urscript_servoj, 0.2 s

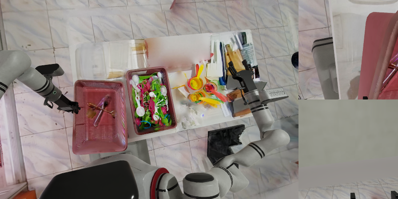R joints -12 86 -35 -61 -78 -68 106, 344 -618 298, 96 -2 -29, -2 -100 1, 63. L joints -72 -93 146 31 64 94 -190, 266 130 120, -49 -21 -84, -9 -95 29, 7. Camera 232 -88 866, 4 -18 -98, -18 -97 17
servoj([-0.2031, 1.5015, -0.6186, -1.0625, -1.3539, -1.1911, 1.8534]) # right
rq_move(0) # right
servoj([-1.2620, -1.6249, 2.5547, 0.5469, 1.1237, 1.6407, -3.3143]) # left
rq_move(227) # left

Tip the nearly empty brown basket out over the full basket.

servoj([-1.2563, -1.6807, 2.5704, 0.4528, 1.1358, 1.6413, -3.2605]) # left
rq_move(255) # left
